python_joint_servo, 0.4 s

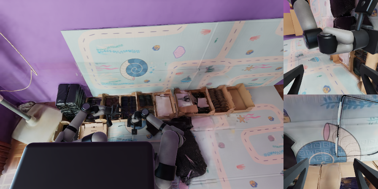R joints -17 22 -48 -99 -65 -42 -86, 341 19 110, -6 3 -100, 1 100 3, 71. L joints -8 65 -12 -119 -40 -67 -16, 351 94 340, -1 -89 -45, 0 45 -89, 89. Camera -112 -42 1355, 52 0 -85, -2 -100 -1
right.servo_j([-0.292, 0.386, -0.839, -1.732, -1.129, -0.733, -1.507])
right.gripper.move(0.071)
left.servo_j([-0.140, 1.140, -0.207, -2.083, -0.706, -1.169, -0.285])
left.gripper.move(0.089)

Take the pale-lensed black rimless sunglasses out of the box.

right.servo_j([-0.417, 0.559, -0.879, -1.859, -0.973, -0.685, -1.511])
right.gripper.move(0.090)
